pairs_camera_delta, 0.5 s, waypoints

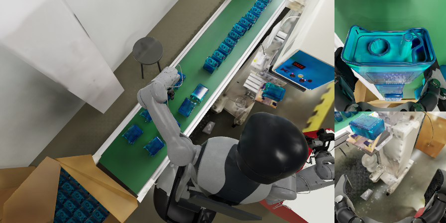R 836 104 1056, -6 -86 50, 100 -7 1, 121. L -7 -127 1311, -11 35 93, 76 63 -15, 109. Camera 1290, 0 -24 -97

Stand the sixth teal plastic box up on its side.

L: position x=+3 y=-3 z=-22 rotation rx=+13.3 ry=+15.4 rz=+5.1 grip=-41
